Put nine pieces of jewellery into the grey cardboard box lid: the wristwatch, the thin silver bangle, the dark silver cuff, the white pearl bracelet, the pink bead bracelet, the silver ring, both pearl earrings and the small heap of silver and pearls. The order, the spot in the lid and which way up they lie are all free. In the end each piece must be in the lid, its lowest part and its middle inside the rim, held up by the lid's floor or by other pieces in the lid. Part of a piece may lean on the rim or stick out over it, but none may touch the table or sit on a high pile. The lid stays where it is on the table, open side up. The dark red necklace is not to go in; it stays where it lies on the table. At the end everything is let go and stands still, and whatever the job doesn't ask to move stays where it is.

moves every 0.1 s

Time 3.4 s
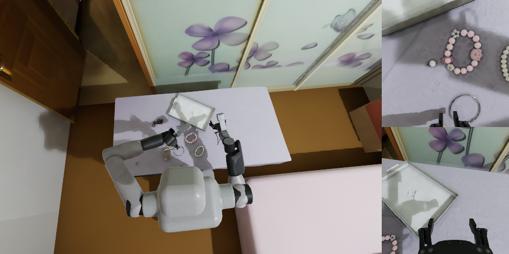C572 R542792359484560579598497522070e567783234 L471819319501600500570500429020e400733288

L502508500e506487509
L499505504
L499503502
L500502500
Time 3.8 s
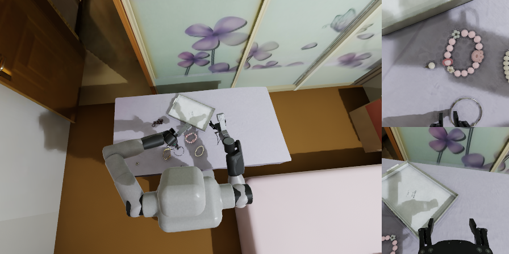C572 R542792359484560579598497522070e567783234 L471821320501600501570500429020e401730290

L500503499e505487507
L500505499e506484508
L498503502
L499503501
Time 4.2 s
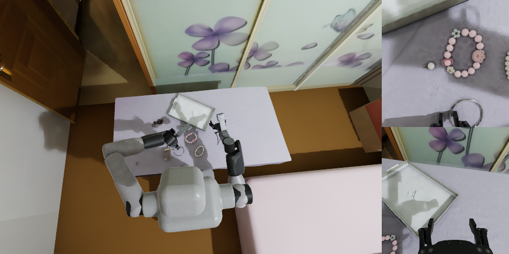C572 R542792359484560579598497522070e567783234 L471822320501600501570500429020e402726292

L500504500
L500504499e506490506
L500505498e507487507
L498503501
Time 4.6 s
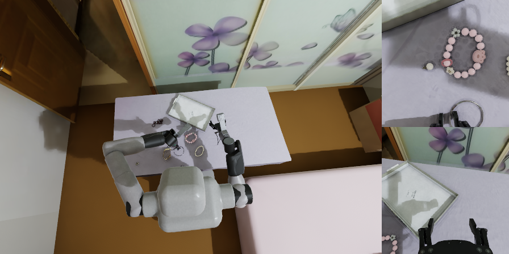C572 R542792359484560579598497522070e567783234 L471824320501600500570500429020e403723294

L499503501
L500504500
L500500500
L500500500
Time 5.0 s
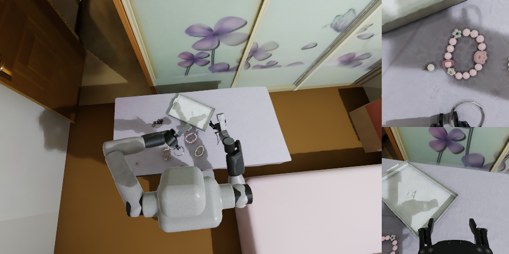C572 R542792359484560579598497522070e567783234 L471824320501600501570500429019e404723294

hold
hold
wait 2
L500502500500500500491
L500504500500501501491
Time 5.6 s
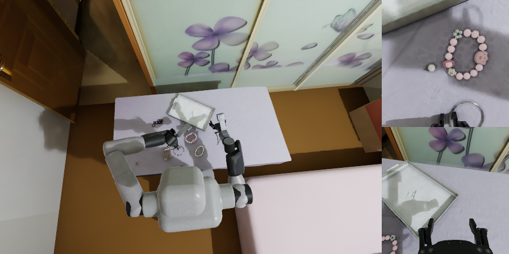C572 R542792359484560579598497522070e567783234 L471824321501600501570500429016e404723294

L500503499499501501484
L500502497499500500489e503496502
L500501498500500500495e501495501
L500501499500500500495
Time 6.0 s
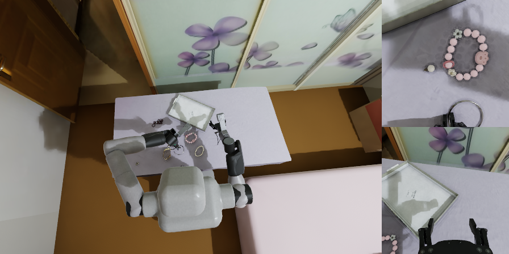C572 R542792359484560579598497522070e567783234 L471825321500600501570500429005e405722295

L500501499500500500495
L500494498
L500487498
L500473502
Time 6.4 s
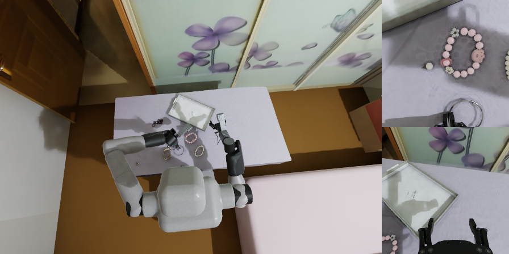C572 R542792359484560579598497522070e567783234 L471821319500600499570500429005e404720295

L500463503e497468501
L500474505e499475501
L499491505
hold
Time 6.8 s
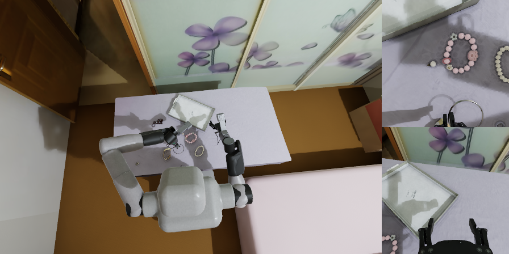C572 R542792359484560579598497522070e567783234 L471814320500600500570500429005e404713295

hold
hold
L505484515502498499496
L509468529504497498496
L513463544506496498496
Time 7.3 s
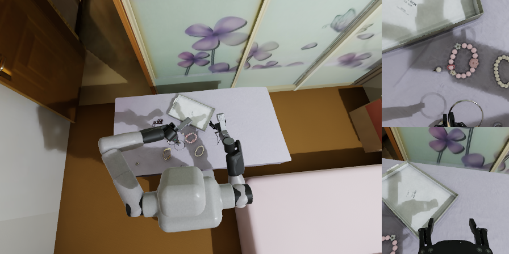C572 R542792359484560579598497522070e567783234 L473807327501600503572501431005e405709296

L514467547505496498496e518477507
L513475543505496498496e519480507
L509481539505496499496
L509485533503497499496
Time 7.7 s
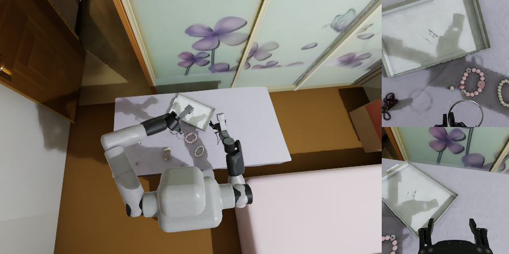C572 R542792359484560579598497522070e567783234 L478798343504600509576503435005e412703298

L511487534503497499496
L512489536504497498496e521493507
L512492535504497498496e521493506
L509496537504497499496
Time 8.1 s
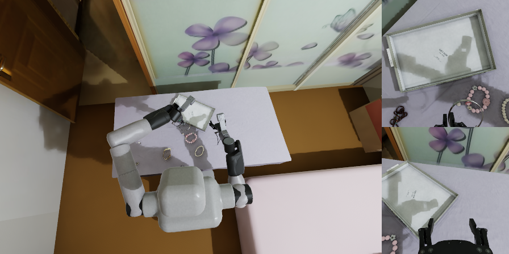C572 R542792359484560579598497522070e567783234 L482794357506599514578504438005e420702301

L510500536503497499496
L511504533502497499496
L511511531503497498496
L510519529503497498496
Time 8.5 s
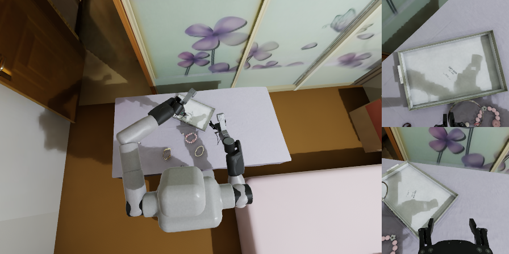C572 R542792359484560579598497522070e567783234 L486796371507598519581506441005e429707304

L510523526502496498496e528514505
L509528519502496498496e524515503
L503532516504497500496
L502534511502497499496
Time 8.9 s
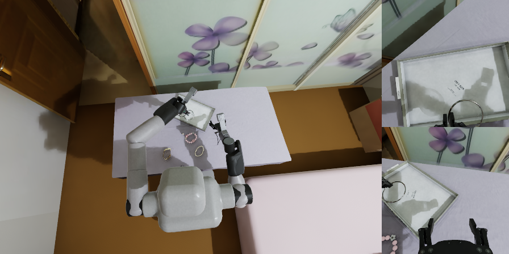C572 R542792359484560579598497522070e567783234 L489807379508597523583506445005e437714305

L503533506
L501532504501499500496
L501527501
L500521499
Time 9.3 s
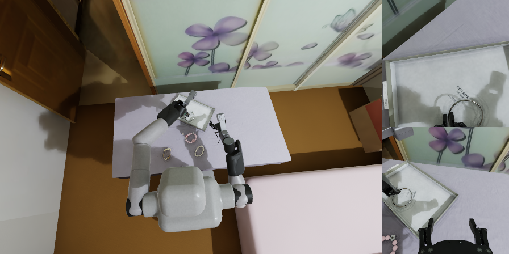C572 R542792359484560579598497522070e567783234 L489819381508597524584506446005e442722305

L500510500500499500514
L500504500500499500513
L501500501500500500510
hold
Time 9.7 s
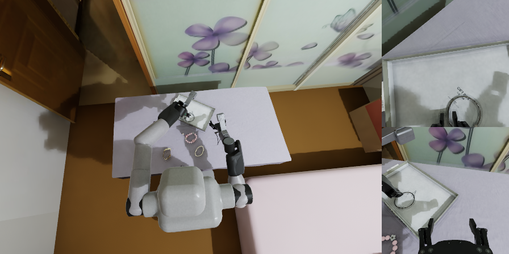C572 R542792359484560579598497522070e567783234 L490820381508597524584506446016e443723304

hold
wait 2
L499492500
L500484500
L500470502e485488502
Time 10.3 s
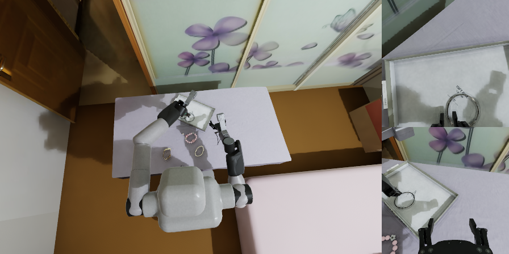C572 R542792359484560579598497522070e567783234 L489817380507597524584507446016e442721305

L500462502e483484501
L502474502
L501489502
hold
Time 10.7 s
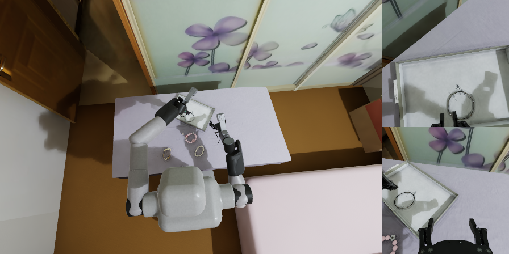C572 R542792359484560579598497522070e567783234 L490809381508597524584507446016e438718305

hold
hold
L498500486499502500521
L498501470498505501521
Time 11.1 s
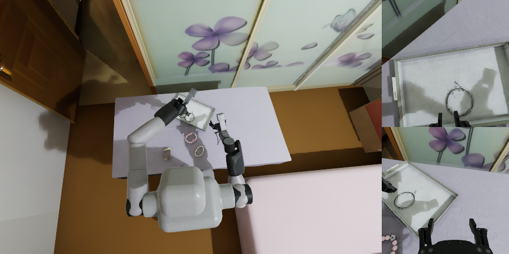C572 R542792359484560579598497522070e567783234 L489809379508597524584507446023e436717305

L498501465498506501514
L499500465498506501500
L498500465498506501500
L498501466498506501500
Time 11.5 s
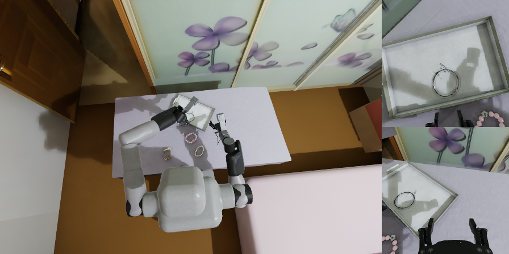C572 R542792359484560579598497522070e567783234 L488809362507598519578506438037e426714303

L497502466497506501500
L497502465497507502500
L497502466498506502500
L497502465498506501500e490488497
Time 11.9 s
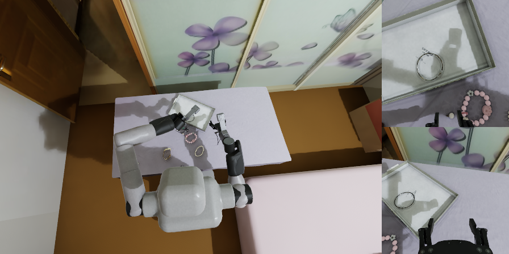C572 R542792359484560579598497522070e567783234 L488810348507599515572506431037e420712302

L497502464498506501500e491488497
L496502466498506502500
L497503465497506502500
L496503464497506502500
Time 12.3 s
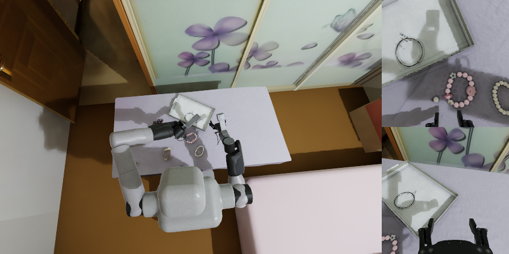C572 R542792359484560579598497522070e567783234 L486811334505599511566505425037e417709301

L497502466498506502500
L497503465498506501500
L497503464497506501500
L496504465497506502500
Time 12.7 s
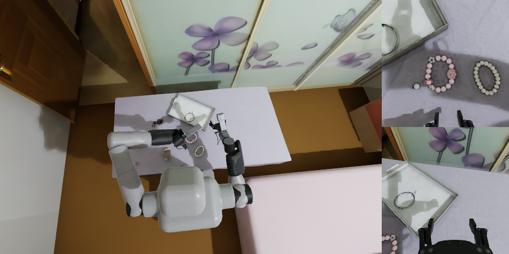C572 R542792359484560579598497522070e567783234 L485813319504600507559503419037e414708300

L497504466498506502500
L497504464498506501500
L497504465497506501500
L497505465497506502500
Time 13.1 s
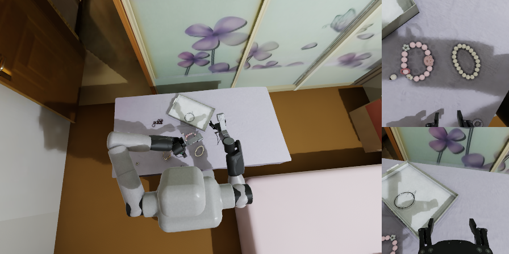C572 R542792359484560579598497522070e567783234 L484814306502600504552502414037e414708300

L498506466497506502500
L499506468497506501500
L499505477498504501500
L499506482
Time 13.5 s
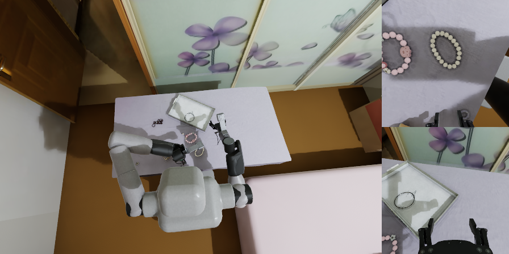C572 R542792359484560579598497522070e567783234 L483816295500600501546501411037e415709300

L499507484
L499507485e498511500
L500505488e498511499
L501504490
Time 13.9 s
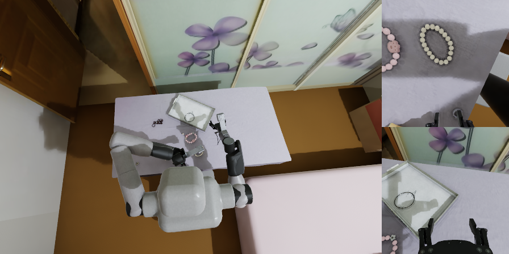C572 R542792359484560579598497522070e567783234 L483818291500600501545501411037e415712300

L501503492
L500504492
L499504492
L499504492
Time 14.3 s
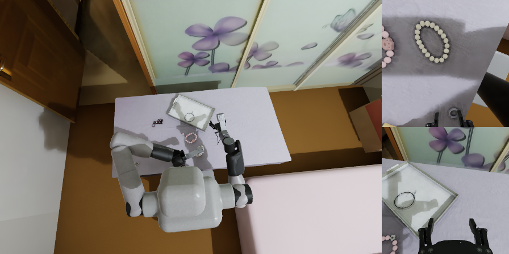C572 R542792359484560579598497522070e567783234 L483819288500600501546500411037e415714300

L500502495
L501501497
hold
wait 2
L501503497
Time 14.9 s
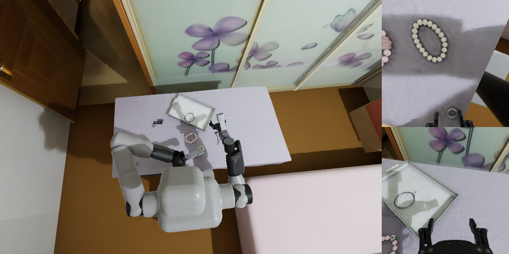C572 R542792359484560579598497522070e567783234 L483820287500600500546500411037e415714300

L501504495
L500505494
L500505493
L500504495
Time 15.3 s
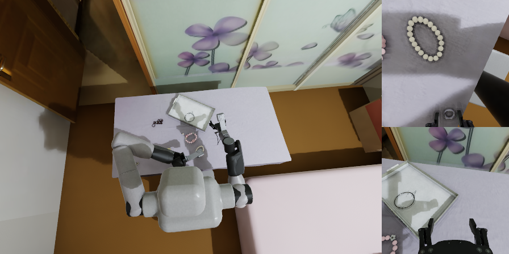C572 R542792359484560579598497522070e567783234 L483821285500600500546500411037e416716300

L500504498
L500506500
L500506500
L500505499
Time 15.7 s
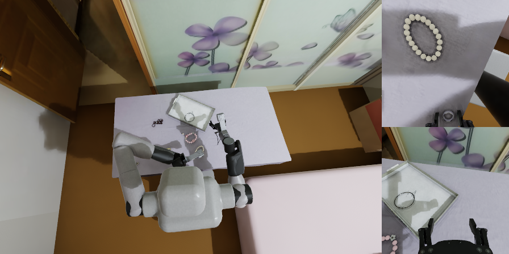C572 R542792359484560579598497522070e567783234 L483823285500600500546500411037e416717300

L500504500e498508498
L500504500e497508498
L500500500
L500500500500500500500
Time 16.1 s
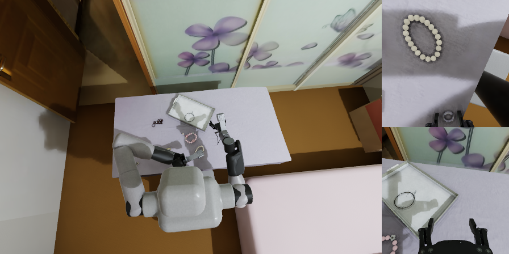C572 R542792359484560579598497522070e567783234 L483823285500600501545501411037e416719300

L500499500
hold
L500500500500500500489
L500501501500500500489
L500501501500500500466
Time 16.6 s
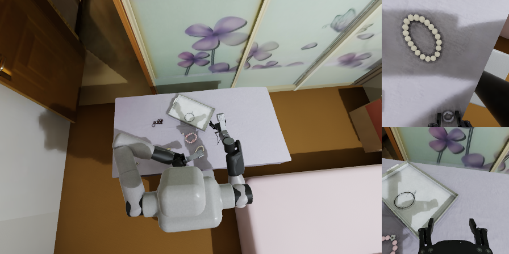C572 R542792359484560579598497522070e567783234 L483823284500600501545500411028e415719300

L500501500500500500472
L500501500499500500480
L500501500499500500480
L499501500500499500480
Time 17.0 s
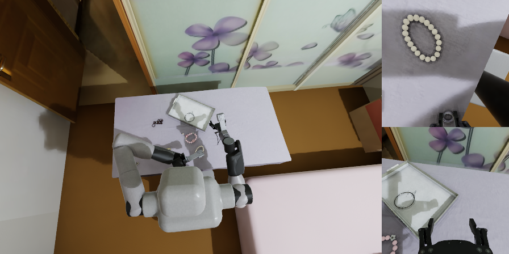C572 R542792359484560579598497522070e567783234 L483823285500600500545500411021e415718300

L499494500
L499487500
L501473502
L500464502
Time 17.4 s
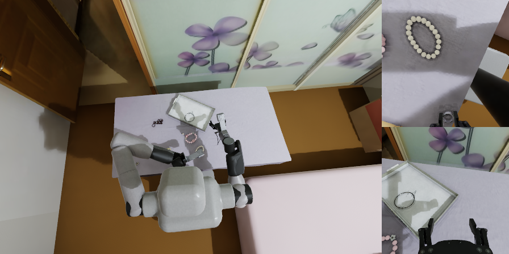C572 R542792359484560579598497522070e567783234 L483816284500600499546499411021e415715300

L501476504
L501492504
Le497504499
hold
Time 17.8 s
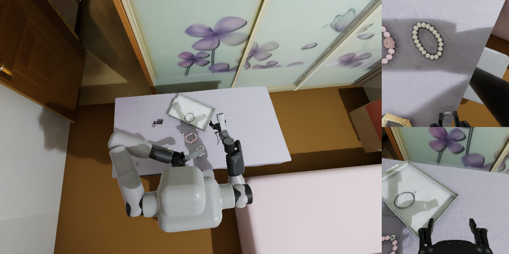C572 R542792359484560579598497522070e567783234 L483812285500600501546501411021e414711300

hold
hold
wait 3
L502496515
L504492529502500499490
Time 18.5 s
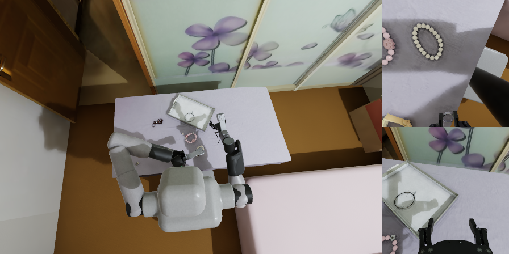C572 R542792359484560579598497522070e567783234 L484812287500600500545500411021e413711299

L505490537504499499490
L504492536503499499490
L505494538503498499490
L505495538503498499490
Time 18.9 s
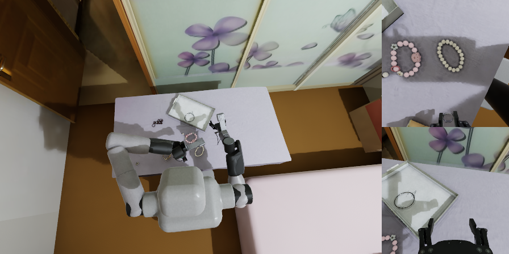C572 R542792359484560579598497522070e567783234 L485809302502600504546503411021e412709299

L505495538503499499490
L505496538503499499490e506492502
L506497537503499499490e509490503
L504497538503499499490
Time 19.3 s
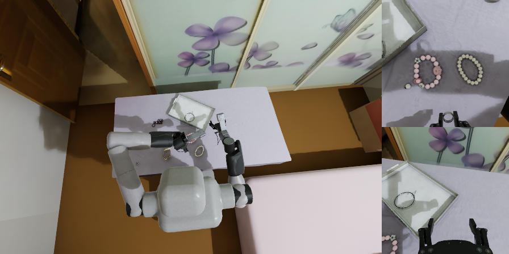C572 R542792359484560579598497522070e567783234 L487807315503600507547505412021e414707300

L504498538503499499490
L505499536503499499490e511494504
L506500535502499499490e515491505
L504499539503499500490
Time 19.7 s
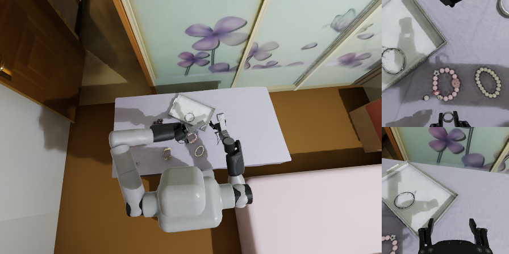C572 R542792359484560579598497522070e567783234 L489807331505599511548507413021e418706301

L503500538503498500490
L505502535503499499490
L506502535503499499490e519494505
L506503535e522491505
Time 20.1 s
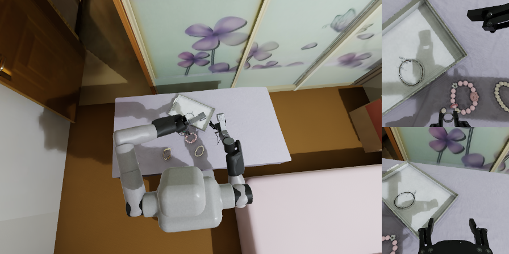C572 R542792359484560579598497522070e567783234 L491807345507599514549509413021e423706303

L503502539504499500490
L503504539504499499490
L504507535
L505510535502499500490
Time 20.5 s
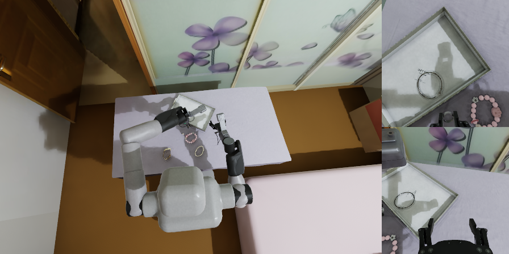C572 R542792359484560579598497522070e567783234 L492808359507598517550511414021e430707304

L505512535503498499490
L505513532503499499490
L503517528
L504522524
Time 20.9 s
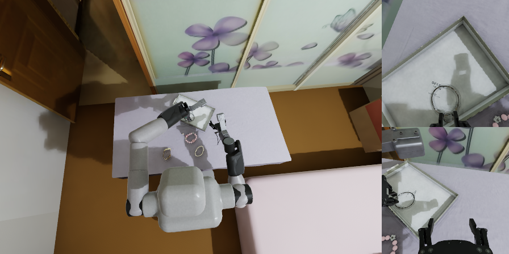C572 R542792359484560579598497522070e567783234 L494814373509597521551514415021e440713305

L502523515
L501520508
L500512503501500500514e502514499
L501504500501500500513e498509499
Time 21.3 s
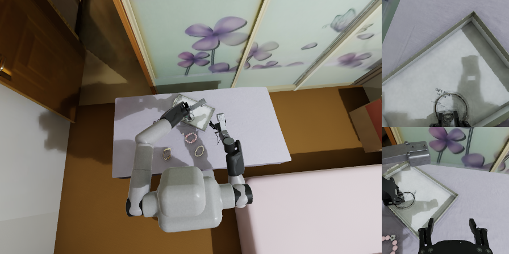C572 R542792359484560579598497522070e567783234 L495820376508597522551515415026e445719305

L502501498499499499511
hold
hold
hold
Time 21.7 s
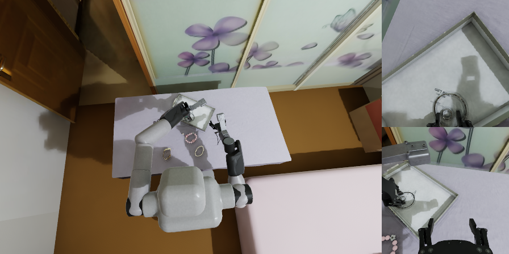C572 R542792359484560579598497522070e567783234 L495820376508597521552514416032e445720305

hold
L500492500
L500484500
L499470502
L499462502
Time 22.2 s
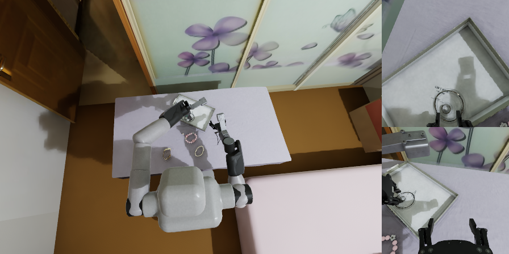C572 R542792359484560579598497522070e567783234 L495815375508598521551514415032e443716305

L499474503
L499490503e495498500
hold
hold
